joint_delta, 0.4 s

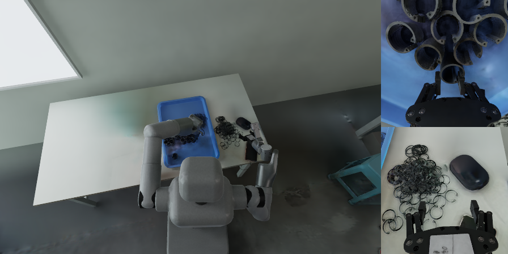R joints -8 23 20 -115 4 54 37, 459 -333 111, 78 21 -59, 25 -97 -1, 70. L joints -100 -2 136 -66 140 -10 54, 458 11 34, 0 1 -100, 78 -63 0, 26. Camera -148 35 1336, 48 0 -88, -1 -100 -1

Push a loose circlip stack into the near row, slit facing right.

L505495499506496499501499
